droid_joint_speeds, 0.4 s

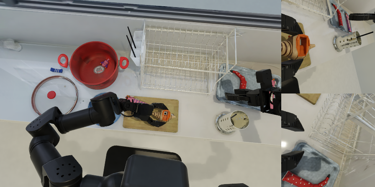R joints -31 -77 18 -104 -74 73 21, 471 -384 147, 34 35 -87, 47 -87 -17, 54. L joints -40 49 -62 -127 24 33 -34, 323 -66 94, 6 -80 -59, -97 8 -21, 62. Camera 147 35 1019, 29 4 -96, 13 -99 0

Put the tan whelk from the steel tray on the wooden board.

[0.03, 0.27, -0.12, 0.53, -0.45, 0.10, -1.22, 0.51, 0.26, -0.26, 0.31, 0.12, 0.78, 0.60, 0.34, 0.82]
